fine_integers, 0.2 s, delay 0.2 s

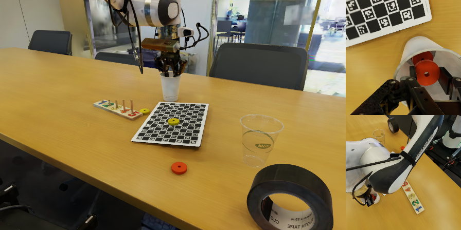R 807 -22 84, 10 -1 -99, 13 99 1, 37. Camera -9 -370 352, 83 35 -43, 39 -92 1
80658,-2227,8428,2003,30346,16,3707

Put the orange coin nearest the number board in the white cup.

80411,-2264,8415,2008,30412,2,2
